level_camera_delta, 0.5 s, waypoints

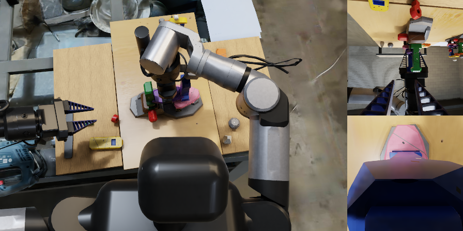R -14 959 412, 9 100 1, 18 0 -98, 61. L -230 884 310, 85 46 26, -29 0 96, 36. Camera 1063, 1 94 33, 100 -1 0

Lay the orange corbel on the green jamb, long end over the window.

R499485500500500500509 L500500500500500500501
